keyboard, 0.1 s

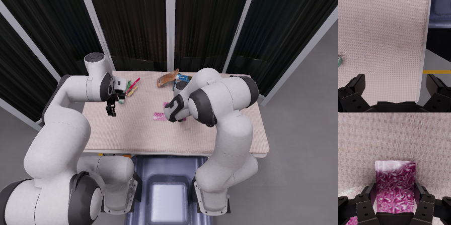R 60 1085 587, 0 100 0, 2 0 -100, 52. L -279 813 490, -2 100 -5, 1 -5 -100, 85. Camera 1101, -1 87 49, 100 1 0

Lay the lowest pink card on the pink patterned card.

R> a2 r7 x12
